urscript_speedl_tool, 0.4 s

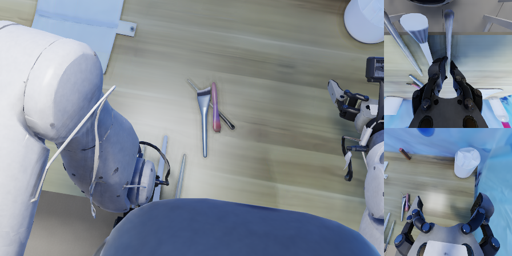R 308 825 216, 0 58 82, 100 2 -2, 121. L -113 1009 59, 1 100 6, -99 0 15, 5. Camera 1030, 0 99 16, 100 0 0

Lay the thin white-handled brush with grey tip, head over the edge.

speedl(in_tool([0.000, 0.000, 0.000, 0.00, 0.00, 0.00]), a=5) # right
rq_move(0) # right
speedl(in_tool([-0.001, 0.000, 0.007, -0.02, 0.00, 0.03]), a=5) # left
rq_move(220) # left
